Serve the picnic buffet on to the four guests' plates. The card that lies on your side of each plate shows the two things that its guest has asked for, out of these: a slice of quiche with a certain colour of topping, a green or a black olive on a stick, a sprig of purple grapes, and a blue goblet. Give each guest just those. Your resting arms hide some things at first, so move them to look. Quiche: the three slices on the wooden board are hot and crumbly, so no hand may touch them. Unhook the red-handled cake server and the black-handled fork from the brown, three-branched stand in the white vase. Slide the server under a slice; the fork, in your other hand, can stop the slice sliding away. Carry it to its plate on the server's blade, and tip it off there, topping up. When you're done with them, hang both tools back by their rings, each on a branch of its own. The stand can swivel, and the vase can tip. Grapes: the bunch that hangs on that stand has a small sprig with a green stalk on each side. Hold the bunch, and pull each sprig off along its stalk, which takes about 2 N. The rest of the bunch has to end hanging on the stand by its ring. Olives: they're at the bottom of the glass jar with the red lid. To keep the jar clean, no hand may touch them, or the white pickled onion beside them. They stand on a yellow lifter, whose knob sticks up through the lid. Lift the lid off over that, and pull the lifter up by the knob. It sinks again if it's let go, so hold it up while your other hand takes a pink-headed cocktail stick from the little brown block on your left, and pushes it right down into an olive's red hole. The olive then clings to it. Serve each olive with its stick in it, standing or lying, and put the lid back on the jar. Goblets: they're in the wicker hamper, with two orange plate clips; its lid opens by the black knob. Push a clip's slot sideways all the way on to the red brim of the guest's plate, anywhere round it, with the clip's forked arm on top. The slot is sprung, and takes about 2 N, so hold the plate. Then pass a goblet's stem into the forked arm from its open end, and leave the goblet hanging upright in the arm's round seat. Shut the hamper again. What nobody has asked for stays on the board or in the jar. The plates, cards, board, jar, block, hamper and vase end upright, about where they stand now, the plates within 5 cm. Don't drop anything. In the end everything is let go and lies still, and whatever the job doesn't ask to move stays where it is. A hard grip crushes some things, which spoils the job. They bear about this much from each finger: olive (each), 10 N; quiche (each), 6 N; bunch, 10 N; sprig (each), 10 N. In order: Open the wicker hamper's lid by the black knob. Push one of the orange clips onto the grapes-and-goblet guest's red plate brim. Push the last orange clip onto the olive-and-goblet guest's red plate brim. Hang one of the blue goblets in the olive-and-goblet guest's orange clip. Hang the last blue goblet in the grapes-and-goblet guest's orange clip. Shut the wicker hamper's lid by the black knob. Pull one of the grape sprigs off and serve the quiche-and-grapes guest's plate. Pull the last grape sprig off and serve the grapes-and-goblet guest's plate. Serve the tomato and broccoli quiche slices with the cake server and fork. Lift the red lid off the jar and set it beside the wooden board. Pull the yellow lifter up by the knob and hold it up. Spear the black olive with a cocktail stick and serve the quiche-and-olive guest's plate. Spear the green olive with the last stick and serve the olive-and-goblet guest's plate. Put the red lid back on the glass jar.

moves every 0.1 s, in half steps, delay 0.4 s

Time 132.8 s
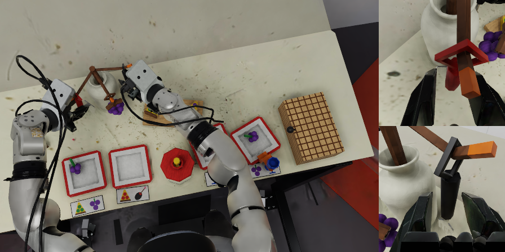C573 R454705350426536557561501579031e516681289 L432706331541570558582499443027e425670262

R498500500500498500469 L500500500500502500472
R500500500500500500483 L498500500500502500484
R500500500500500500487 L500500500500500500487
R500500500500500500487 L500500500500500500487
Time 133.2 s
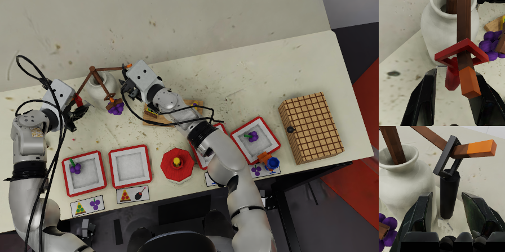C573 R454705350426536557561501579024e516681289 L432707331541570558582499443022e425670262

R502502500500500500487 L500500500500500500487
R504494501 L495490493
R506486501 L489480485
R514484501 L483474474
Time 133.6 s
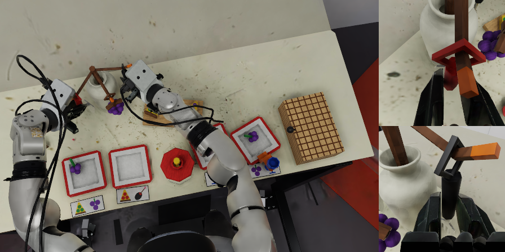C573 R454704349425536556560501580014e516681289 L432706331542570558581500442013e425670262

R521482505 L481472467
R525482506 L481472457502504500490
R526486504 L480476451503508505490
R530486503 L493474456511516517490
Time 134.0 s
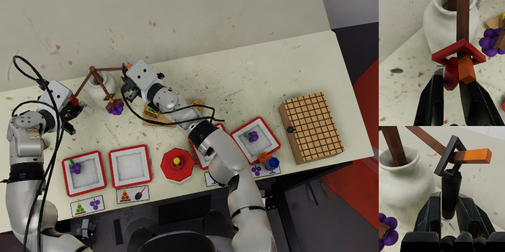C573 R455704350426536556560499580014e517681289 L429705329540571558582501443013e424669260

R534486503 L510474465517522524490
R536486504495508503490 L521472470520528529490
R534488501491514504490 L521472472520528531490
R529488498489520506490 L518474473520528531490
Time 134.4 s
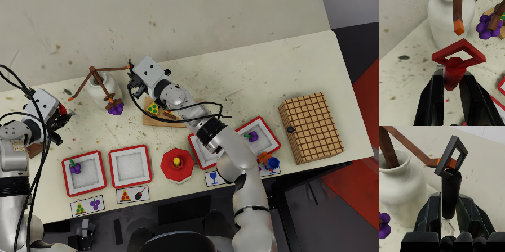C573 R459701351426536557560498580014e522680290 L424700321538572558581504441013e419666253

R525492497489524506490 L514478472519528533490
R521492496487526505490 L514480472519530533490
R523492497487528503490 L514482474521530533490
R525492499487528503490 L513486476520530531490
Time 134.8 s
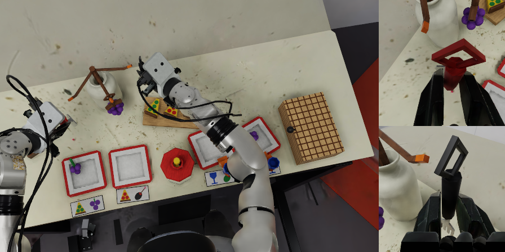C573 R465699352429537560564501576014e527680290 L426696316535572560569523432013e417663245

R525494497487528503490 L513488476520530531490
R525494497487528505490 L513490478520532531490
R522494495487528505490 L513494478520532531490
R520496494489526506490 L513500480518532531490
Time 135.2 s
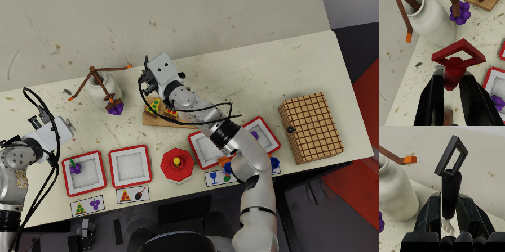C573 R469698351438541567575506566014e529681290 L428693311531572562550543425013e416660238

R520496494489526506490 L511504480516532530490
R518508494489524504490 L511508480516534530490
R514520491489522504490 L511508480516534530490
R510530492491514502490 L513512480514534530490
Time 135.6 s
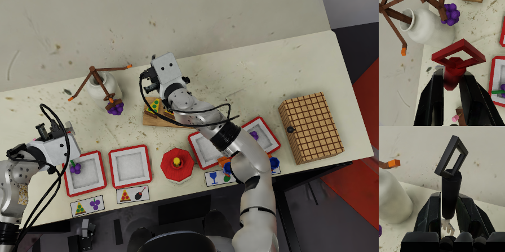C573 R473697351450545574585510551014e529682290 L430692308529570565527559424013e416657233

R504528493495508503490 L510514482514534528490
R500516498 L510516484512534527490
R498506498 L510518484512534529490
L507518485512532529490
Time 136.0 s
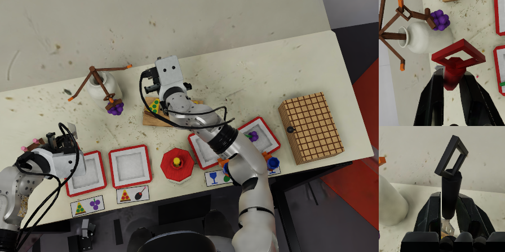C573 R476699350460549577591513539014e528684289 L432692305530569566500569427013e416656230

L507522485510534529490
L511524486508534528490
L511526488508534528490
L512526492508534528490
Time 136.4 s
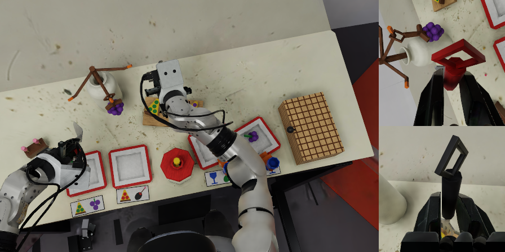C573 R476701349461550578592515537014e528686288 L434694303533569565473573437013e417655229

L516526493508536528490
L515524495508536528490
L513522497508534528490
L517522498508534528490
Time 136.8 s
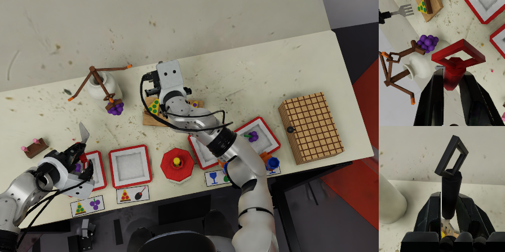C573 R476702349461550578592515537014e528686288 L437697301534570562449570450013e416656230

L516524500508534528490
L522524501506536528490
L524524501506536530490
L524524503503534531490
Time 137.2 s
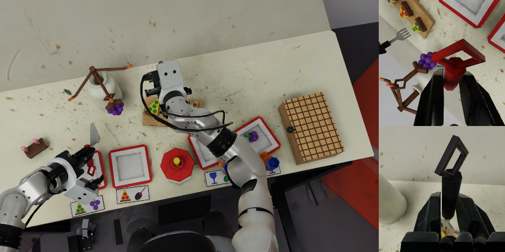C573 R476702349461550578592515536014e528686288 L440701301536573558429561467013e416658232

L523524505503534531490
L527522508503534531490
L525522509503534531490
L526522510501532533490
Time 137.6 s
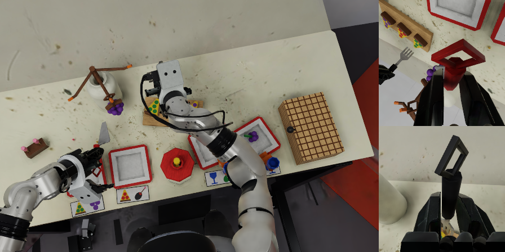C573 R476702349461549578592515536014e528686288 L444705302535577554414549486013e415661237

L528522510501532533490
L528522514501530535490
L527522516499528534490e524522557
L529524517499528534490
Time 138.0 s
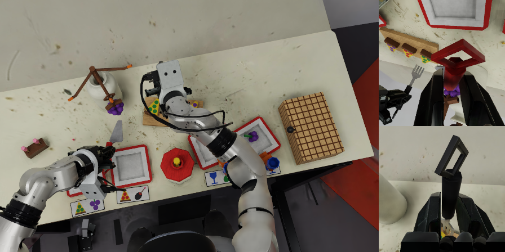C573 R476702349461549578592515536014e528686288 L451707304533581549406533508013e416665244

L527522518499528533490
L513514515501518523490
L502524509499508514490
L499528506498502508490
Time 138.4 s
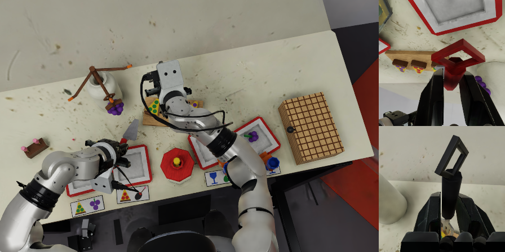C573 R476702349461549578592515536014e528686288 L458710307526586544405514528013e420668254

L505528507
L503524505500502502490
L503520505
L503518505
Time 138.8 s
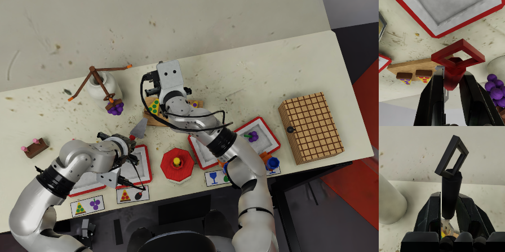C573 R476702349461549578592515536014e528686288 L461713309519589542408502539013e424670261

L505518505500500502490
L503520505
L502514502
L500510500
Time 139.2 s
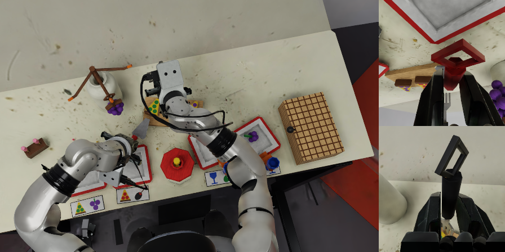C573 R476702349461549578592515536014e528686288 L462716310518589542408500540013e425672262

L500504498
L500504498
L500504498
L500504498
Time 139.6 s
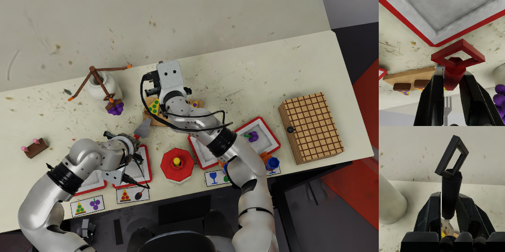C573 R476702349461549578592515536014e528686288 L462719311517589542409499540013e426673263

hold
hold
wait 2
R500510500500502500490 L502504502500502500490
R500516500500504500490 L502510502
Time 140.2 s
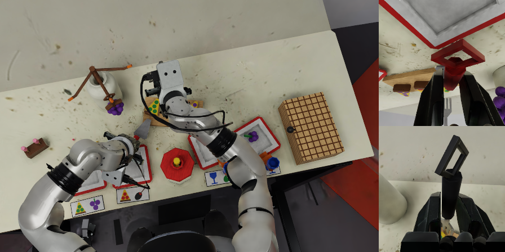C573 R476702349461549578592515536014e528686288 L462719311517589542408499540013e426673263

R500518500502506498490 L500512502
R502520500501508496490 L500512502498502500490
R502520500501508496490 L500512502
R502520500500506498490 L498514500
R502518500 L498512500
R502510500 L500508500
